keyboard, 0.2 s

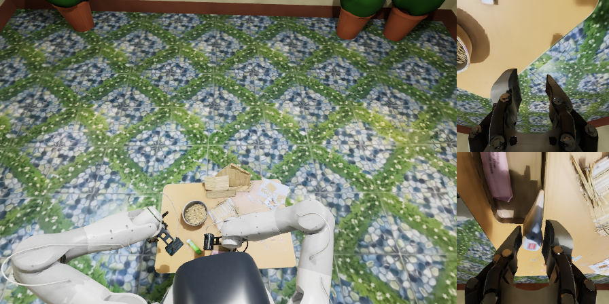R 37 1223 201, 0 100 1, 5 -1 100, 27. L -275 1152 220, 0 100 0, -68 0 -74, 35. Camera 1275, 2 87 49, 100 -2 0

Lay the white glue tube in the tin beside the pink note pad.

R> a4 f2 s4 x7 L> x1
